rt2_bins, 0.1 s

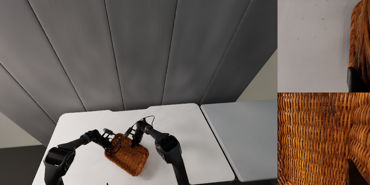R 337 -48 64, -14 27 -95, 82 -51 -26, 16. L 334 124 67, 4 -35 -93, -54 -79 27, 16. Camera -62 -65 1009, 70 -4 -71, -6 -100 -1

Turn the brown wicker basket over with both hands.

0 133 127 135 133 120 117 254 140 126 139 132 118 116 255
